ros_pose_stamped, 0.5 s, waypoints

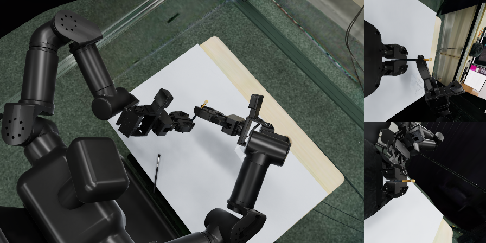R 459 56 165, -34 89 -30, 62 -3 -79, 6. L 408 49 139, 69 -29 -66, -11 -95 30, 6. Camera 172 -207 1325, 18 22 -96, 79 -61 0
right_pose: {position: {x: 0.4592, y: 0.0556, z: 0.1653}, orientation: {x: -0.715, y: -0.372, z: -0.071, w: 0.588}}
right_gripper: {position: 0.0063}
left_pose: {position: {x: 0.4076, y: 0.0494, z: 0.1385}, orientation: {x: 0.911, y: 0.008, z: 0.379, w: 0.161}}
left_gripper: {position: 0.0058}

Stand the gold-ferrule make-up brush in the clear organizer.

right_pose: {position: {x: 0.4609, y: 0.0557, z: 0.1654}, orientation: {x: -0.715, y: -0.374, z: -0.071, w: 0.586}}
right_gripper: {position: 0.0000}
left_pose: {position: {x: 0.4083, y: 0.0493, z: 0.1390}, orientation: {x: 0.911, y: 0.008, z: 0.380, w: 0.161}}
left_gripper: {position: 0.0251}
